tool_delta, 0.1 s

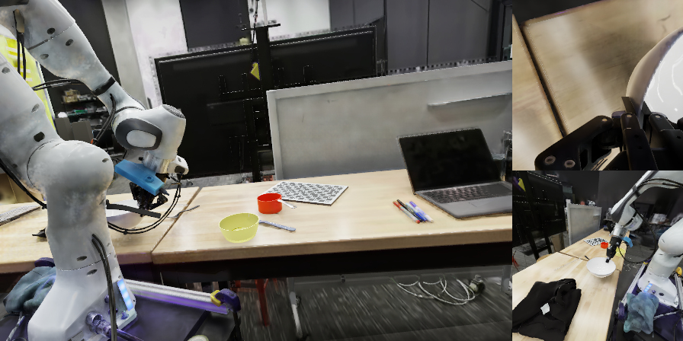R -397 312 861, -50 86 14, -81 -51 29, 9. Camera 395, -3 25 97, 99 12 0

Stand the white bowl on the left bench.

R495497511501497497491
